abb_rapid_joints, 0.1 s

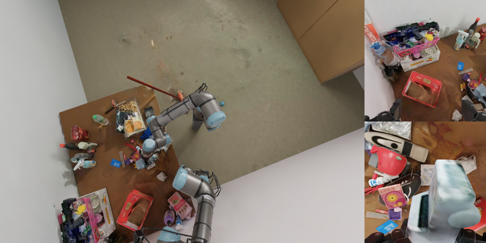R joints 119 -81 104 -136 -79 -4, 454 158 1018, 26 36 -90, -60 79 14, 66. L joints -24 -91 -29 -138 65 -116, 370 529 1496, 46 0 -89, 1 -100 0, 87. Camera 162 122 2456, 1 -19 -98, -100 -5 0
T_ROB_R: MoveAbsJ [119.1,-81.4,104.0,-136.5,-79.3,-3.8], vmax, fine, tool0;
T_ROB_R: g_MoveTo 66.4;
T_ROB_L: MoveAbsJ [-23.6,-90.9,-29.3,-137.8,64.6,-116.4], vmax, fine, tool0;
T_ROB_L: g_MoveTo 87.5;

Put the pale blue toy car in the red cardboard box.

T_ROB_R: MoveAbsJ [126.5,-69.1,92.3,-141.3,-77.9,-5.5], vmax, fine, tool0;
T_ROB_R: g_MoveTo 26.4;
T_ROB_L: g_MoveTo 87.6;
